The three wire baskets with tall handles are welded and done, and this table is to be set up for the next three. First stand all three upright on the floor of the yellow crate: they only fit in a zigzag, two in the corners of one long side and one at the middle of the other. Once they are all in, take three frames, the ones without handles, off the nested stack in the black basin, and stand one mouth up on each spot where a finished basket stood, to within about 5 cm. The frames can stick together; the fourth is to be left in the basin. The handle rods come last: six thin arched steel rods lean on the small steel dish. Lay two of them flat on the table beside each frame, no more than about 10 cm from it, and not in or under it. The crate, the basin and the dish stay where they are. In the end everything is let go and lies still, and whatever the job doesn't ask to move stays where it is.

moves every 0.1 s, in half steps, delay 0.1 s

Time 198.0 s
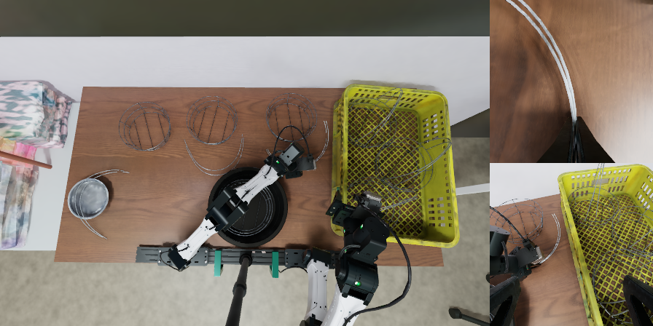C577 R586692266525559577595499469090 L566776305559580508510503401005

L501510491496500500509
L498506496
L498506501
L498506501
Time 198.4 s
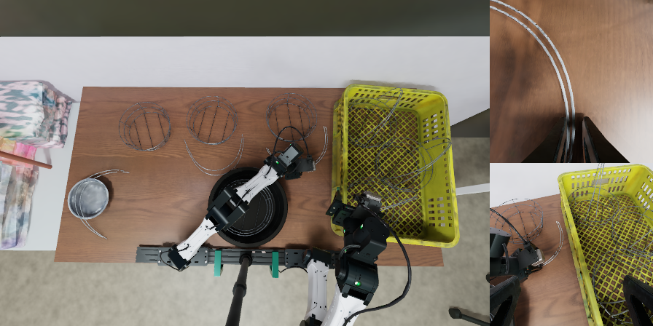C577 R586692266525559577595499469090 L566776304561579506508501400014

L498506501
L496506502
L497506503
L496506502
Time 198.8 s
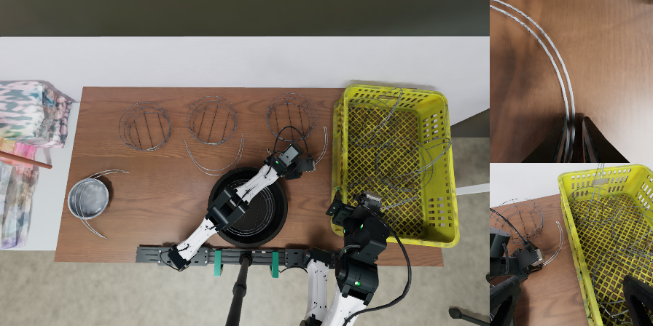C577 R586692266525559577595499469090 L566776304560580506509500400014

L497506503
L495482504
L496458502
L493406499
L488358496
L469328498510496494500
L458300504519494483500
